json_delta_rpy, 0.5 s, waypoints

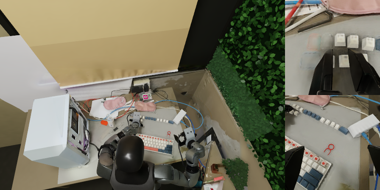R 241 -266 195, 71 36 -60, 42 -91 -5, 82. L 393 23 22, 74 -3 -67, -5 -100 -1, 20. Camera -83 -43 1145, 52 3 -85, 7 -100 1

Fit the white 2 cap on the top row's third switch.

{"right": {"position": {"x": 0.0, "y": -0.1, "z": 0.1}, "rotation": {"roll": -0.1, "pitch": 0.0, "yaw": 0.0}}, "left": {"position": {"x": 5.0, "y": -0.6, "z": 7.0}, "rotation": {"roll": -0.4, "pitch": -1.3, "yaw": 0.5}, "grip": 0.26}}
